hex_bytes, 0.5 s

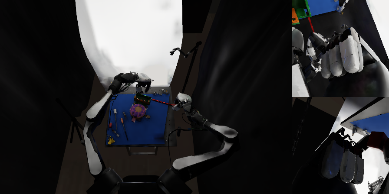R 207 1123 624, -80 55 23, -32 -7 -95, 18, tips 47 96 65, 49 51 71, 27 75 4, 40 74 -11, 54 71 -26. L -10 1039 687, 41 68 -61, 81 4 59, 15, tips 31 -95 70, 28 -56 72, 13 -73 13, 26 -76 -3, 41 -77 -15. Camera 1206, 0 85 53, 100 0 0

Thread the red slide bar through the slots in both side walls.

7C280385A800800800FFF800800800800800800800800800800800800800800800800800800800800800C98800800800800800800800800800800800800800800800
